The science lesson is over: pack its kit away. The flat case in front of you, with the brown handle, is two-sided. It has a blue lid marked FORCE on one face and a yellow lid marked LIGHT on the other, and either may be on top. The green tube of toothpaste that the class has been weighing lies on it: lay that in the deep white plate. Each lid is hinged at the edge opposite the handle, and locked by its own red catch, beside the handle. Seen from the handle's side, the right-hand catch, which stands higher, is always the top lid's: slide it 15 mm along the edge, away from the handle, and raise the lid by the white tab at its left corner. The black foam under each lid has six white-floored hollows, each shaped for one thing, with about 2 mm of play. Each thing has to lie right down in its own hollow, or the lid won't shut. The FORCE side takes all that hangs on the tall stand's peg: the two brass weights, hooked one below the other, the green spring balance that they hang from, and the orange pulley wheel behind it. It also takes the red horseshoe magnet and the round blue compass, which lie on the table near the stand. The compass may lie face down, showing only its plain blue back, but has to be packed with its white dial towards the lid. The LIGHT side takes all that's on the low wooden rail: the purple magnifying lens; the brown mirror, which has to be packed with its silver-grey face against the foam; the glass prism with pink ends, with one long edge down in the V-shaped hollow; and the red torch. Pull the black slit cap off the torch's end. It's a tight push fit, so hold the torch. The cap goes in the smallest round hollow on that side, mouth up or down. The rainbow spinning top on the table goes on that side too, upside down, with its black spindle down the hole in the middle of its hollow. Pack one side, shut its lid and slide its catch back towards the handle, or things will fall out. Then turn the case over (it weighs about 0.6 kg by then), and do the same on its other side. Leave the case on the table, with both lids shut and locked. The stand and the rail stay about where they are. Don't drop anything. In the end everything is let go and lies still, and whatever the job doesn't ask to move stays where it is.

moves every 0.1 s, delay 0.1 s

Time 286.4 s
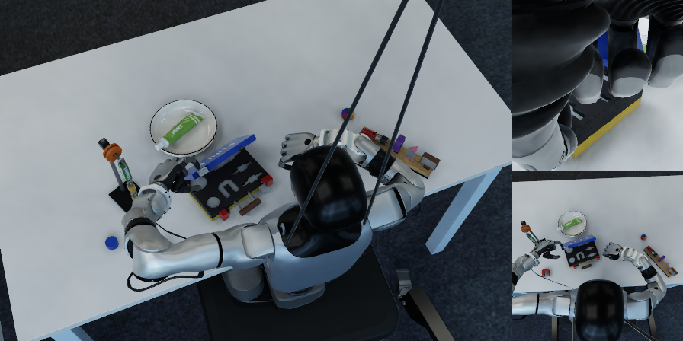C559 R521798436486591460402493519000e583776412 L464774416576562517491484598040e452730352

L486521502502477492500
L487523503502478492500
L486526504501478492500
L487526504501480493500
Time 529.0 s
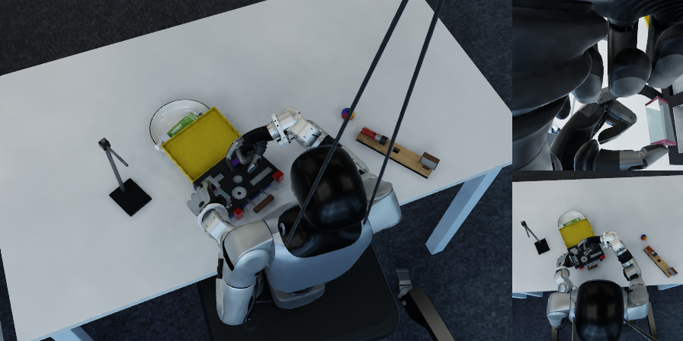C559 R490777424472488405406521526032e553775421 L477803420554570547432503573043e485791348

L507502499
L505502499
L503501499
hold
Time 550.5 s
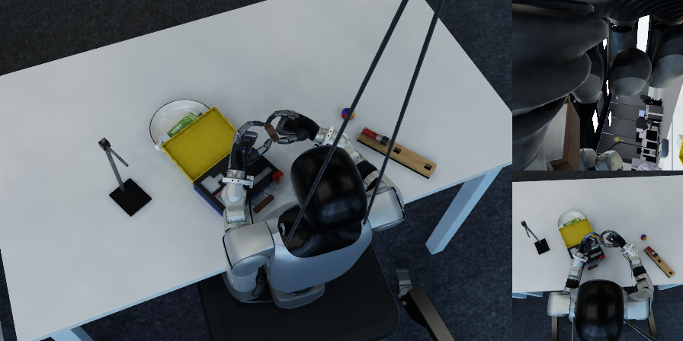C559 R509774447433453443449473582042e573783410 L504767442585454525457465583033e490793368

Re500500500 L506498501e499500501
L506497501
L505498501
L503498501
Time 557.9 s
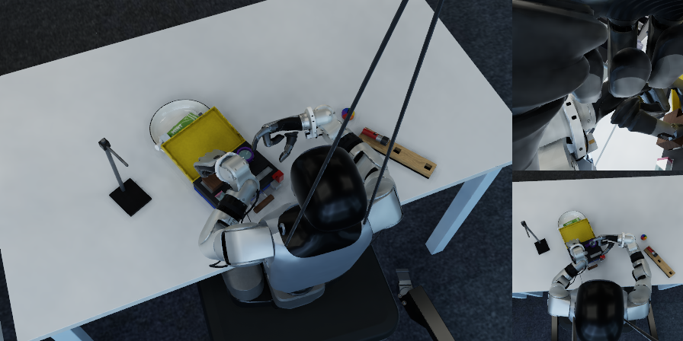C559 R506777434473496404407477527056e564773422 L476806438526596511430511571015e475785384

L498499500
hold
hold
hold
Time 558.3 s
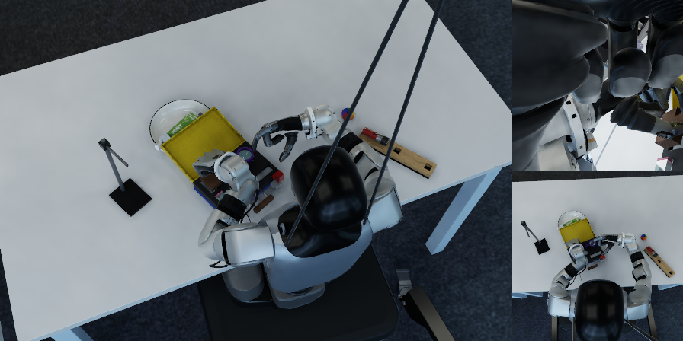C559 R506777434473496404407477527056e564773422 L476805438525596511429510570015e475785384

hold
L499502500
L499503499499499500490
L499504499
L500506499
L501506499
L502506499
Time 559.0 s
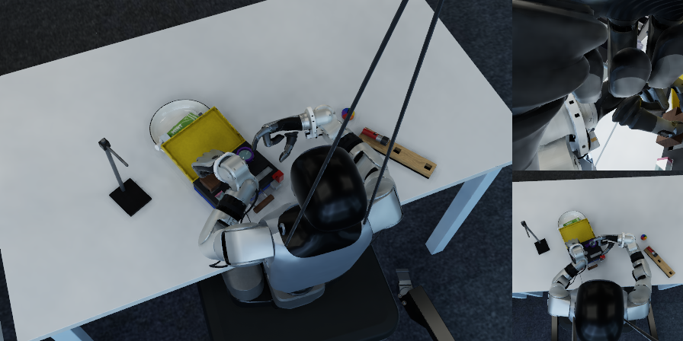C559 R506777434473496404407477527056e564773422 L475806438524596511429510569015e475785384

L501506499
L502506499
L502506499e497498500
L502505499e497498501
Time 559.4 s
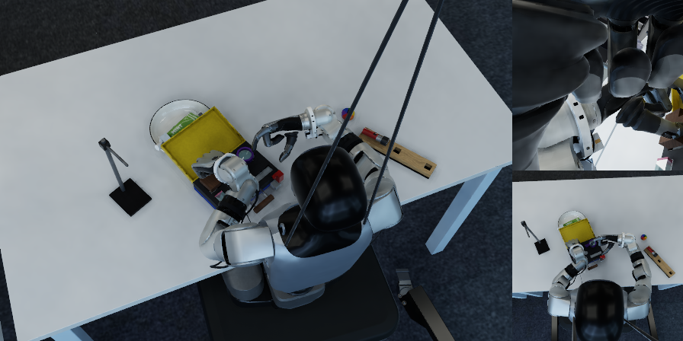C559 R506777434473496404407477527056e564773422 L475807439524596512428510569015e476785384

L501505498
L501504498
L501504498
L501504498
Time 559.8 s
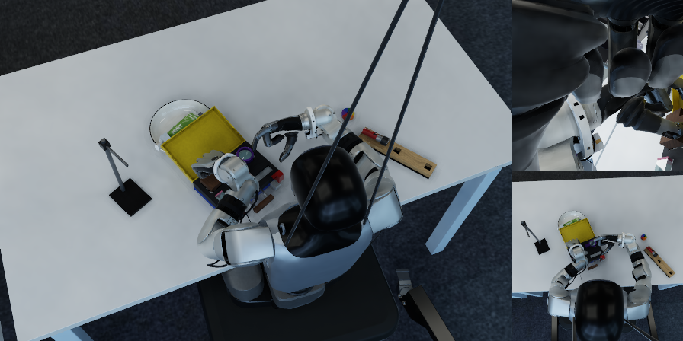C559 R506777434473496404407477527056e564773422 L475807439525596513428509569015e475784384

L501504498
L502504498
L501502499499501500517
L501500500499501500517
L501500500499501500513
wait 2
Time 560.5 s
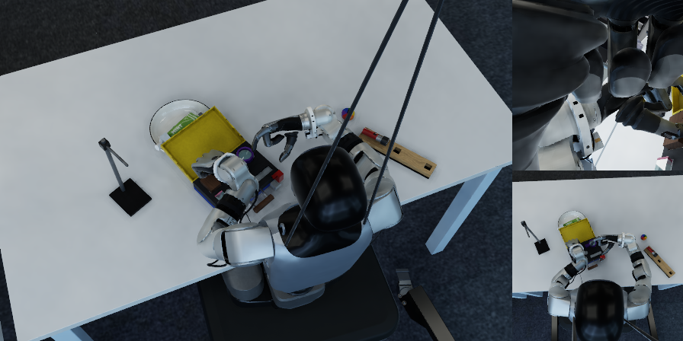C559 R506777434473496404407477527056e564773422 L475807439525596512428510569024e475784384

hold
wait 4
R508500487500506495477 L500496500
R516500474500512490477 L500491500
R512499475501509491488 L499491500
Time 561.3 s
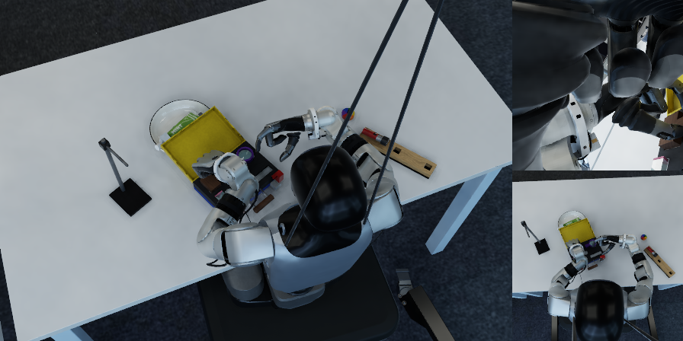C559 R509778433467497406408481533042e568774420 L475807439525596511429511569024e474784385

R506496474501508492500 L500489500
R509498478500513491500 L500488499502501500500
R517503478500517487500 L501483498507505497500
R515502480501517487500 L503481497511508495500
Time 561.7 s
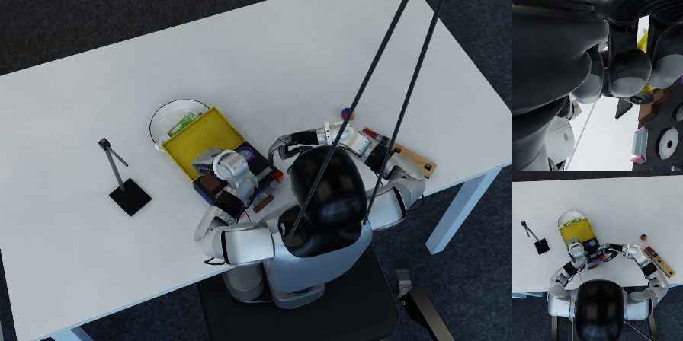C559 R514779425454502411412493546036e585772414 L475803438525596512430510570024e473783385

R514502485501517488500 L506482497508510492500
R515503488500518488500 L506483497503510492500
R515504491499518488500 L504487498493510494500
R516505493499518487500 L503490498486509495500
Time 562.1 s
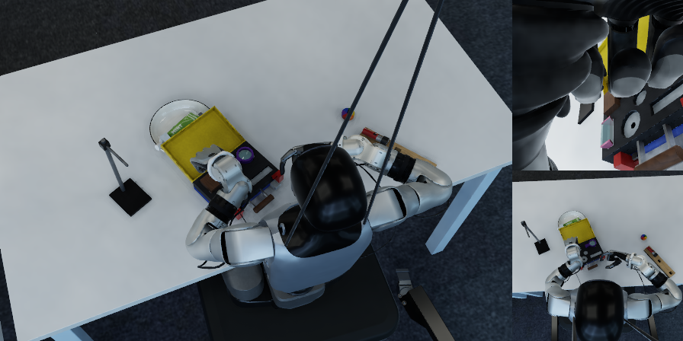C559 R520780420437512423423507564036e596765407 L477797437533593514439510578024e468781383

R516506496499518487500 L502494498481508495500
R517507498499519486500 L501498495479507495500
R517508501499519486500 L501503493477507494515
R519509503498519486500 L505508491476507492515
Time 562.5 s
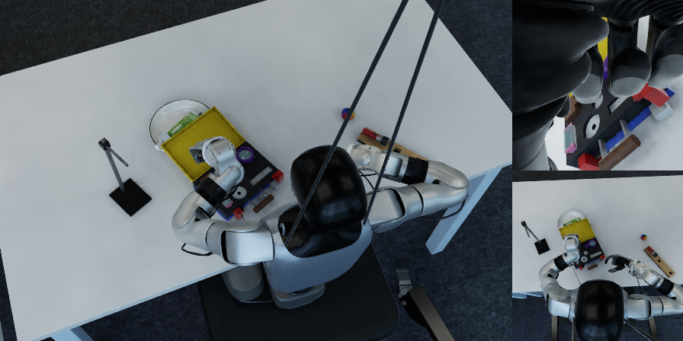C559 R525782418425523438441518578036e601758402 L477793437536593492448527581028e462771389

R519510505498519486500 L503505492477507492508
R520511507498519485500 L501502493479507492500
R521512510498519484500 L501501492479508491500
R523514509496519484500 L501500493480508490500
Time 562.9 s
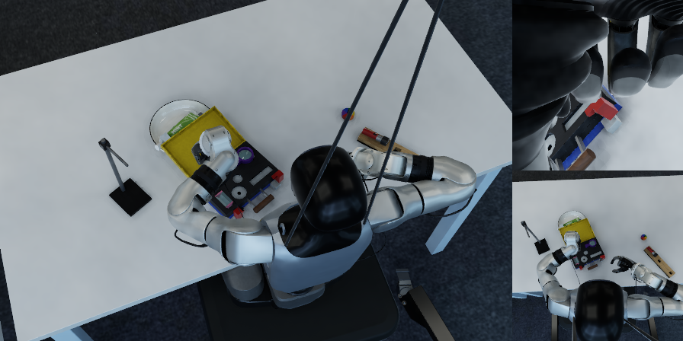C559 R531784421418536455463526589036e602751402 L478795434542584464459552575037e461765393

R522517508494519486500 L501498493480507490500
R524517511495519484500 L502498493480506489500
R525516517497518483500 L503497492481506487500
R526515522498519483500 L503496491482506485500
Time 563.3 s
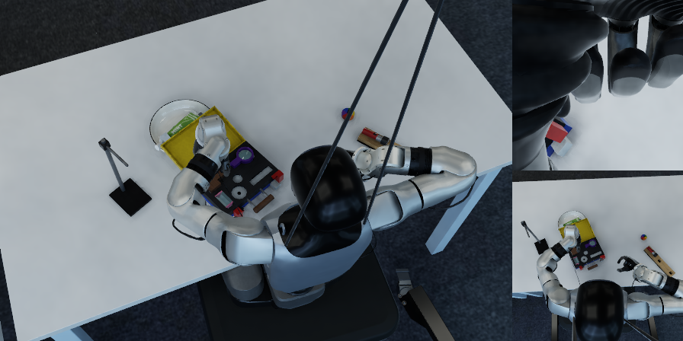C559 R538788425418549471486533593036e601746405 L478794432545568442472572563037e461760396

R529516527499519482500 L504495492483505484500
R529515530499519482500 L505493493485505483500
R529515533500518482500 L506492494488503481500
R529514534501518483500 L507490495490502480500
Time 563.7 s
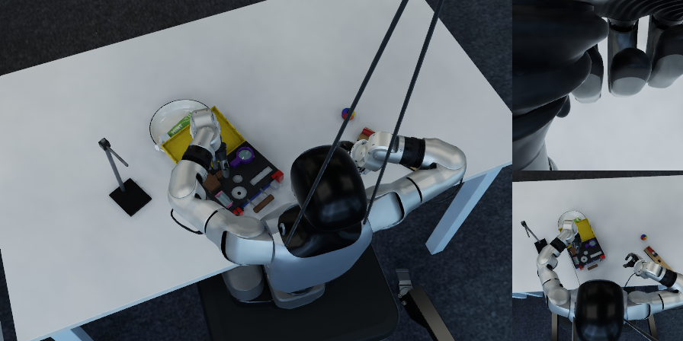C559 R545791434424564487511532594036e597748411 L479792429550547427490587549037e462756398

R523512526501513487500e492495510 L506491497494501484500
R522510527502512488500e492493509 L505490499497500485500
R522511531503512488500 L506489501499499484500
R521512532503512488500 L505488502500498485500
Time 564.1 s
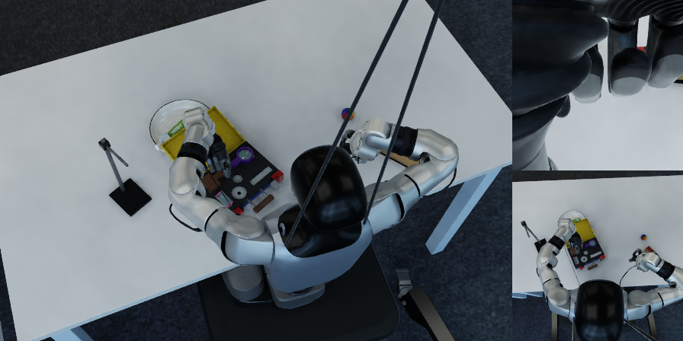C559 R551793443433574498526527593036e594747415 L481790428555532423505591541037e462754399

R521510536505512489500 L505487504503498485500
R521508539506511489500 L505486505505497485500
R520508542507511489500e485496513 L506485506507497484500
R519508544508510489500e482495514 L505485507508496485500e493492495
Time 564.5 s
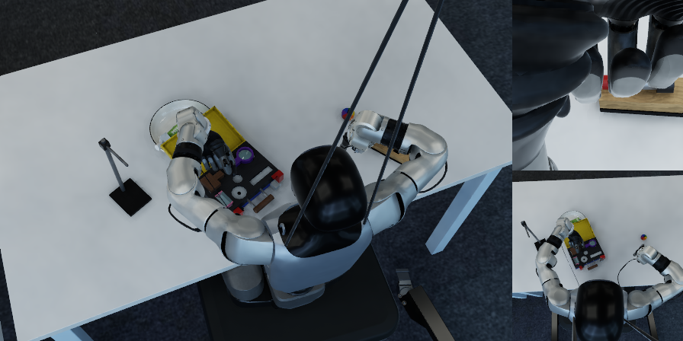C559 R556797456443582509541518589036e589749420 L483787428561522424521588543037e461753398

R518511543507510490500 L504485508510496485500e493491495
R516513540506508491500 L504487506509496487500
R513507531506506493500 L505491505507498489500
R510502519504504496500 L504488507510497488500
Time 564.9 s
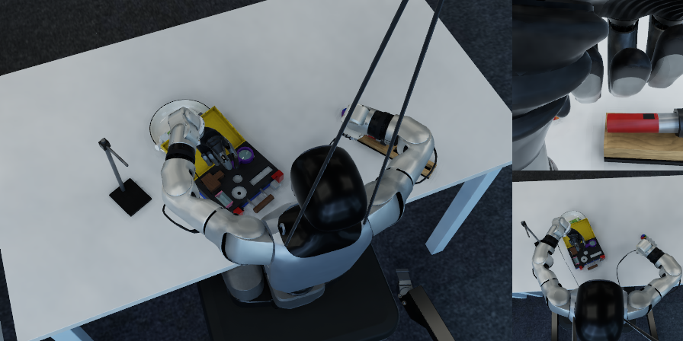C559 R559801469453586519550508586036e582749425 L484783430567520428531580551037e459752397

R507499509503503498500 L503483511514496486500
R505498505502501499500 L502480513518495484500
R503498504 L502481513519496485500
R503498504 L501485510515497488500
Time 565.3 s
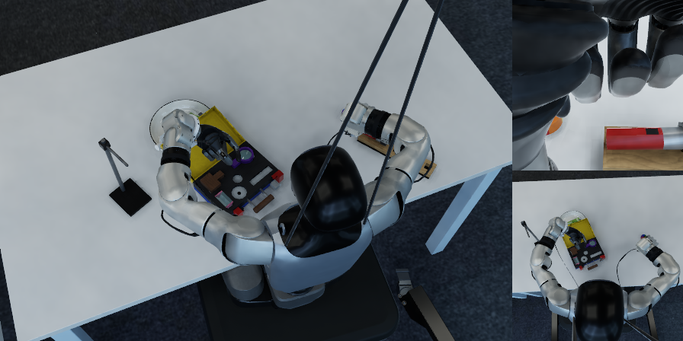C559 R561802471455587521552506585036e581749426 L484780432572520433539567563037e458753395

R504498504502501498500e498494501 L500486509514497490500
R503498503e498493501 L499487509513497491500e496497495
R502501500 L498487509514496490500e496497495
R502503499 L499490506510498492500
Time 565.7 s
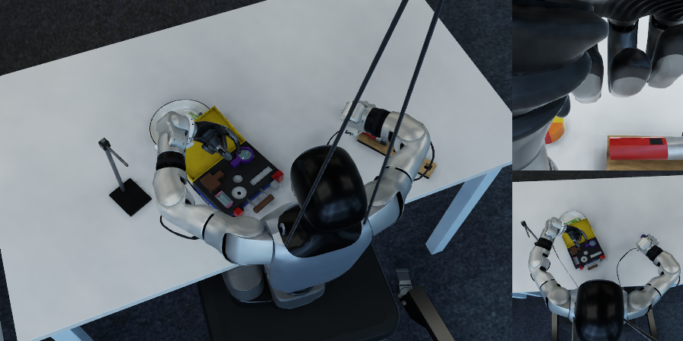C559 R561801473456587523552504586036e580748426 L484777434575523438544553573037e456753393

L499491507511497492500
L497493508513497492500
L496492509514496491500
L497491508511497493500
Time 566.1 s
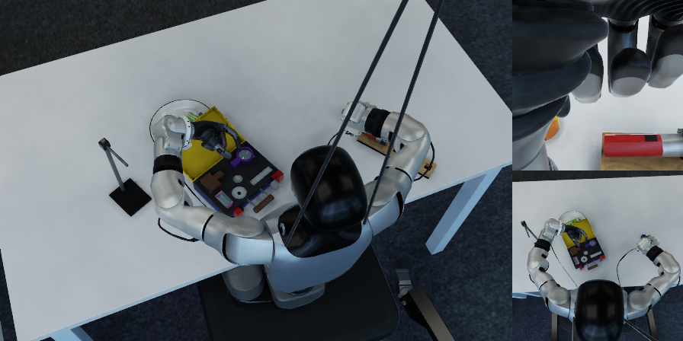C559 R562801472456587523552504585036e580748426 L484776436578524442546541579037e456754391

L499492505506498495500
L499493504503498497500
L499494503502498497500
L499494503502498497500
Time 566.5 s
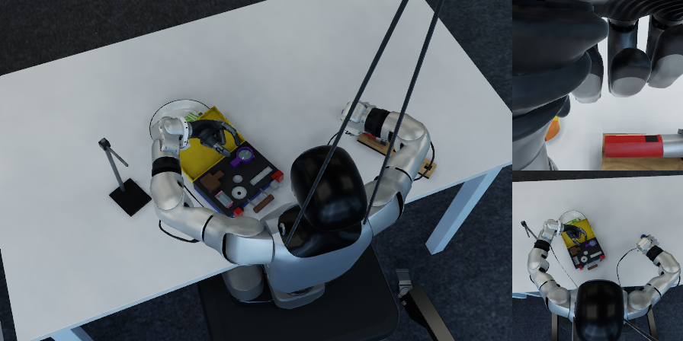C559 R562801472456587523552504585036e580748426 L484776437579525444546535581037e455755391

L499494503502498497500
L499495502
L500497501
hold
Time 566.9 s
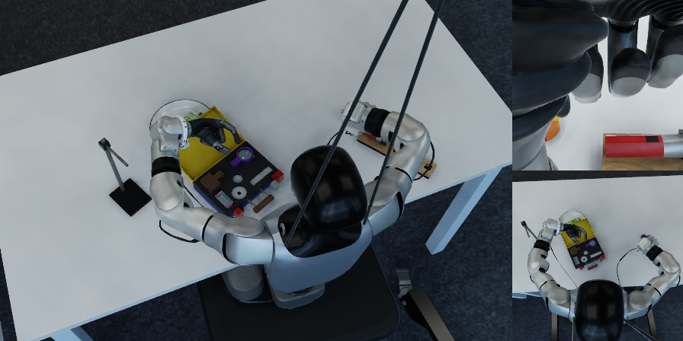C559 R562801472456587523552504585036e580748426 L484774437580524445546533582037e455755391

hold
hold
Re503514497
Re503529495
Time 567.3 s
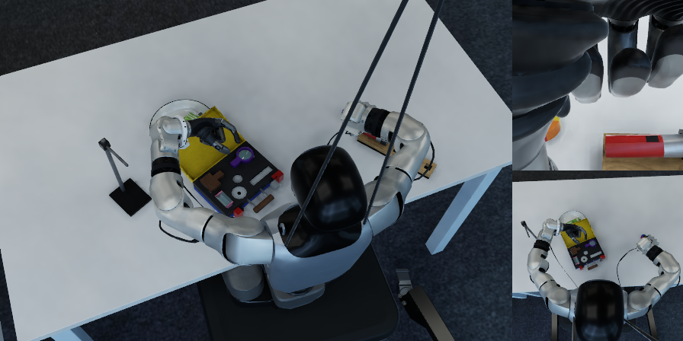C559 R562802472456587522552505585036e580749426 L484774438581524446546533583037e455755391

R501496503e502538492
R500489507504501500500e499537491
R503490506504502500500e496538489
R505495501503504501500e494541486
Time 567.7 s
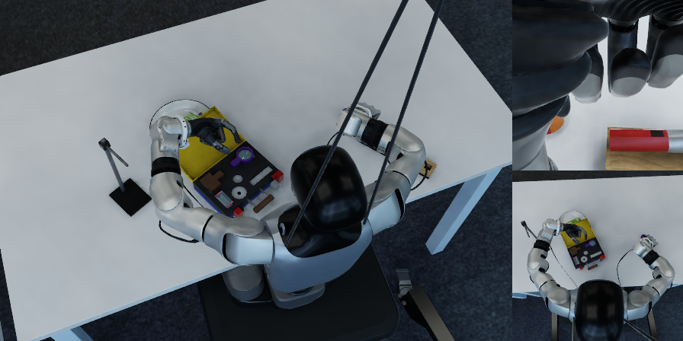C559 R561802473456588520550505587036e580759424 L484774438581524446546533583038e455755391

R505499497502504502500e492545482
R502501495501504503500e486548479
R503501494500504501500e481547478
R506502492498504499500e480540480
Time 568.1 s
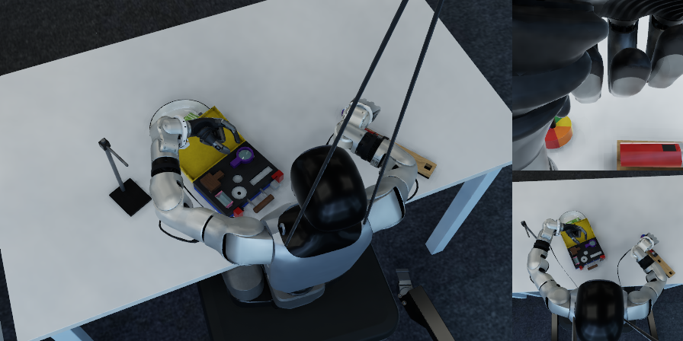C559 R560800475453585523549503587036e577769420 L484774438581524446546533583038e455755391

R513504490497505497500
R513507488495505497500
R509511486494505498500
R506514484493505499500
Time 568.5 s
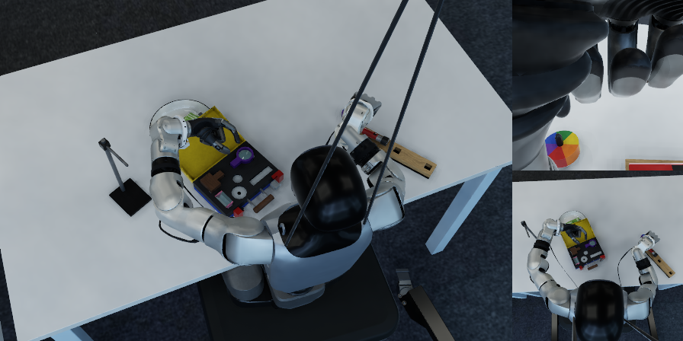C559 R561798477454585527549499587036e573776417 L484774438581524446546533583038e455755391

R505515483493504499500
R504515483492504499500
R504509487494503499500
R503504492497503498500
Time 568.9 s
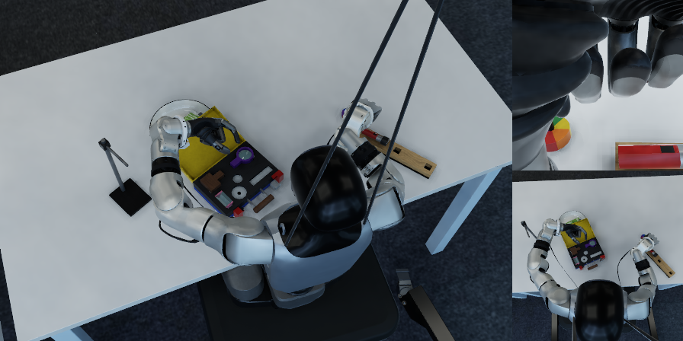C559 R561800474454585524551503586036e573778416 L484774438581524446546533583038e455755391

R503502494498502498500
R503500497
R502500498
hold
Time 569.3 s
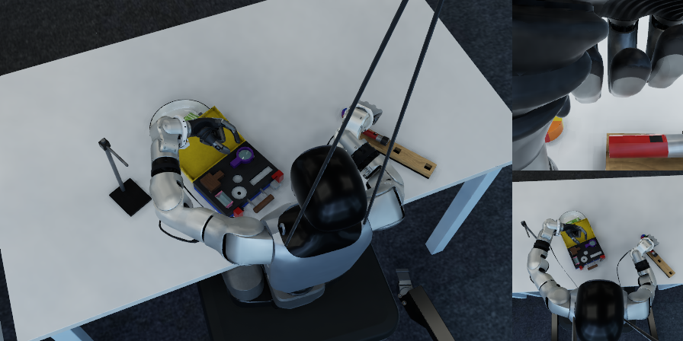C559 R561801473455586523552504585036e573778416 L484774438581524446546533583038e455755391

hold
hold
hold
hold
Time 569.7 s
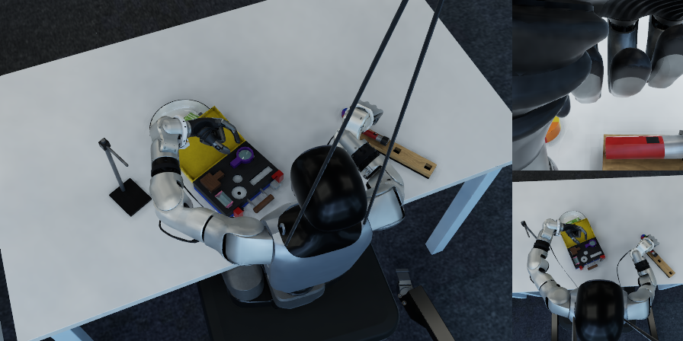C559 R562801473456587523553504585036e574778415 L484774438581524446546533583038e455755391

R514501497
R529502494
R523501495
R524499496
R526501496
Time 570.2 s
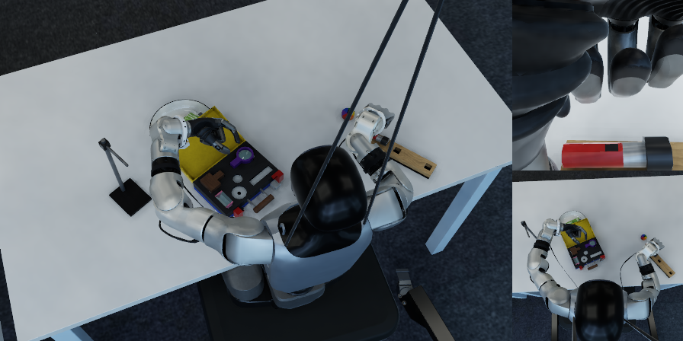C559 R570802471457587523553504585036e579779412 L484774438581524446546533583038e455755391

R525501496
R516503499
R514506500
R508511501
